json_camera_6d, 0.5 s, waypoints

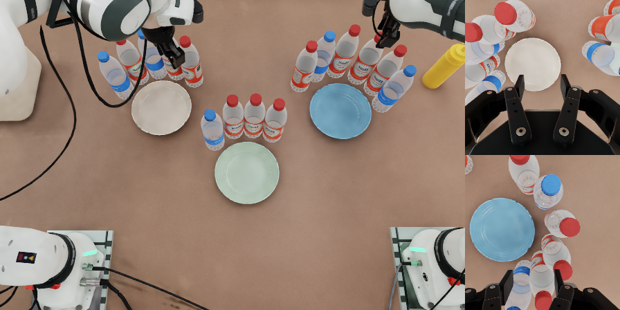R 395 -314 904, 4 27 96, 21 -94 26, 55. L -164 -252 890, 2 28 96, 66 71 -23, 54. Camera 1048, -2 -31 -95
{"right": {"position": [0.395, -0.314, 0.904], "rotation": [-0.976, -0.197, 0.093, 0.214, -0.942, 0.258], "gripper": 0.055}, "left": {"position": [-0.164, -0.252, 0.890], "rotation": [0.750, -0.640, 0.170, 0.661, 0.714, -0.229], "gripper": 0.054}}

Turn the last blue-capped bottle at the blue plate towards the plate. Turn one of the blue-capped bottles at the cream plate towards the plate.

{"right": {"position": [0.301, -0.348, 0.942], "rotation": [-0.968, -0.231, 0.098, 0.250, -0.921, 0.298], "gripper": 0.054}, "left": {"position": [-0.244, -0.347, 0.953], "rotation": [0.910, -0.399, 0.110, 0.413, 0.863, -0.290], "gripper": 0.054}}
